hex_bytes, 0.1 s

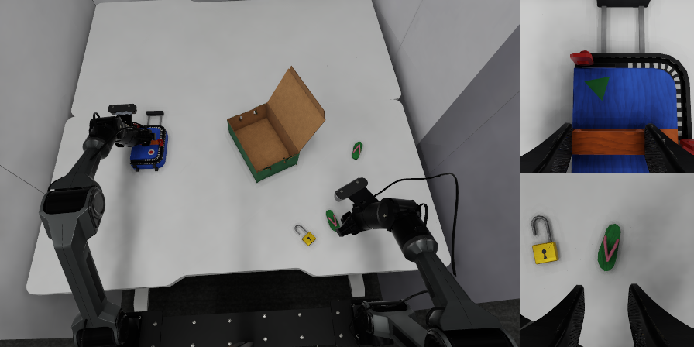R 227 802 265, -16 95 27, 86 0 51, 30. L -386 877 549, -1 91 41, 100 0 1, 52. Camera 939, 0 90 44, 100 1 0

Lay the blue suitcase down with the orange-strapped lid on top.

7FF7FF7F77F980E7FFB307F48027E7800800800846
